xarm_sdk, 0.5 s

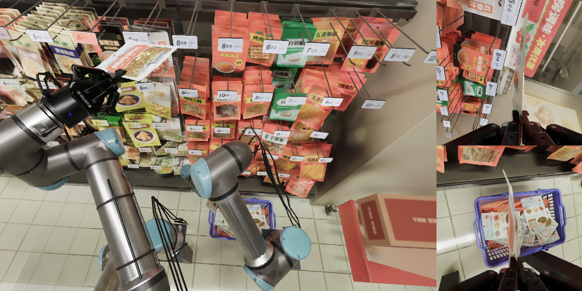R 303 92 656, -9 -37 -92, -19 -90 38, 2. L 274 288 1593, 79 -61 1, 18 24 95, 4. Camera -129 43 1941, 53 1 -85, 5 -100 2
right.set_servo_cartesian([302.6, 92.2, 656.1, 157.5, 0.9, -12.1])
right.set_gripper_position(16)
left.set_servo_cartesian([273.7, 288.1, 1592.5, 89.5, 17.4, 52.4])
left.set_gripper_position(39)

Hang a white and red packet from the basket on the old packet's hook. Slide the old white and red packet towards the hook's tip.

right.set_servo_cartesian([302.6, 92.3, 656.3, 157.6, 1.0, -12.1])
right.set_gripper_position(4)
left.set_servo_cartesian([262.2, 290.8, 1595.1, 89.5, 19.7, 52.4])
left.set_gripper_position(1)
